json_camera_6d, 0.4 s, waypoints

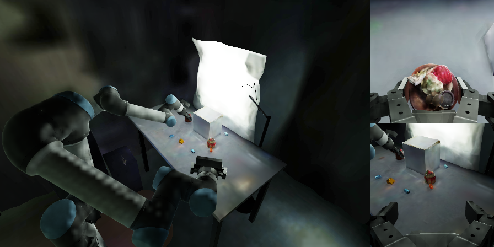R 105 176 771, 19 -17 97, 98 12 -17, 85. L 28 -47 1525, 48 47 74, 59 45 -67, 53. Camera 873, 0 -82 -57
{"right": {"position": [0.105, 0.176, 0.771], "rotation": [0.086, -0.979, -0.184, 0.978, 0.118, -0.171], "gripper": 0.085}, "left": {"position": [0.028, -0.047, 1.525], "rotation": [0.650, -0.757, 0.059, 0.589, 0.454, -0.668], "gripper": 0.053}}

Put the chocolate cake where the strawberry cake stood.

{"right": {"position": [0.105, 0.176, 0.771], "rotation": [0.086, -0.979, -0.184, 0.978, 0.118, -0.171], "gripper": 0.085}, "left": {"position": [0.029, -0.032, 1.545], "rotation": [0.649, -0.758, 0.063, 0.593, 0.453, -0.666], "gripper": 0.020}}
